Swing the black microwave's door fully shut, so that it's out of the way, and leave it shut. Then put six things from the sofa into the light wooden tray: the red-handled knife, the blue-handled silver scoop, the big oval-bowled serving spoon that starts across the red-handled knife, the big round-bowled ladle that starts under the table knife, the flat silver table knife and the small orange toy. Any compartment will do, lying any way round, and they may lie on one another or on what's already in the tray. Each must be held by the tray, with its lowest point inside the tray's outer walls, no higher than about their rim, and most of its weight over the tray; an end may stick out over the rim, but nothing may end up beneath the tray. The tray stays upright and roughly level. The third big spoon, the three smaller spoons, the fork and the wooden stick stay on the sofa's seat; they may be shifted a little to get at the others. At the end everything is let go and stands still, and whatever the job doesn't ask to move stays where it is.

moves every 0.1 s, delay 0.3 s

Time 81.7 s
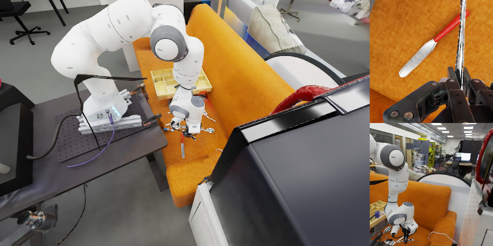C554 R506734389490599504568504573012e485564387

R501496508501498499490
R502492515501496499490
R503487529501492499490
R504481540500489499490
R505476545500487499490
R505471548500486499490
R503468546500486500490
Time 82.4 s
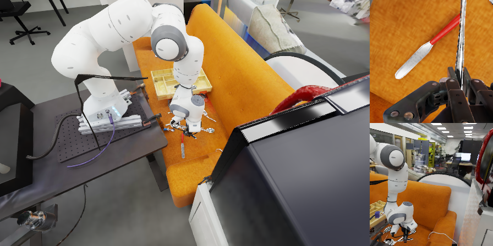C554 R506734393491599504566503575012e485564389

R501467544500487501490
R497471530500490502490
R496470528499490502490
R495470529499490502490
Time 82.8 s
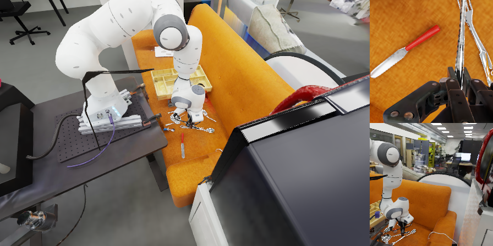C554 R510730408493600504555501584012e484561400

R495468533499488502490
R494472527499490502490
R495471528498489501490
R495470529498488501490
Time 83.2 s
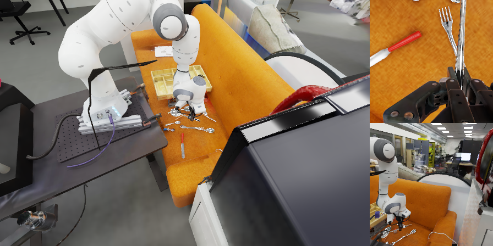C554 R512726420493600504546500589012e481557407

R496469534498487501490
R496473526498489502490
R498472528498489501490
R500473530498489501490
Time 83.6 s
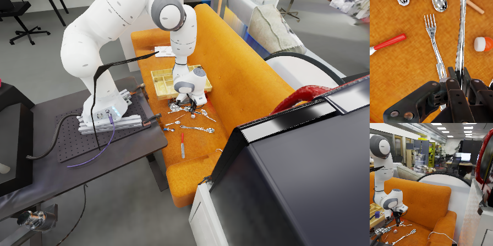C554 R512721431494600503536499593012e478553414

R502472534499488501490
R501476527498490501490
R502478529498490501490
R502480532498489501490
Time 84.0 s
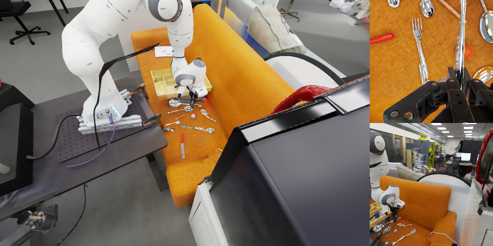C554 R512716441494600503526499597012e474549420

R503481537498488501490
R502484528498490501490
R503486530498490500490
R504489532497489500490
